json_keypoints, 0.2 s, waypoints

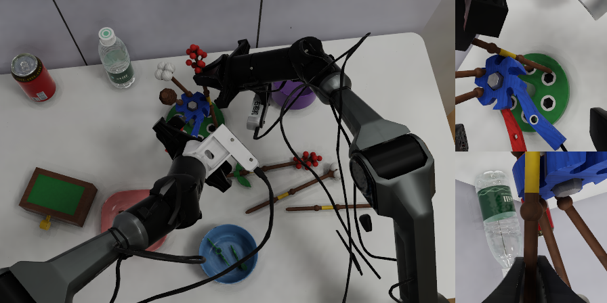R 498 -8 154, 22 84 -49, -89 38 25, 7. L 365 10 172, 69 -16 -70, -62 -63 -47, 85. Camera 17 -1 1018, 35 -4 -94, -12 -99 0
{"right": {"points": [470.9, -108.8, 212.8, 509.8, -12.7, 150.8, 485.6, -2.5, 157.5]}, "left": {"points": [281.7, 28.7, 256.2, 332.3, -23.6, 147.2, 397.4, 43.0, 196.2]}}

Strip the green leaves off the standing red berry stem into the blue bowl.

{"right": {"points": [470.9, -100.7, 209.3, 506.6, -3.5, 147.7, 488.8, 4.1, 152.6]}, "left": {"points": [281.7, 28.7, 256.0, 332.2, -23.4, 146.9, 397.3, 43.2, 196.0]}}
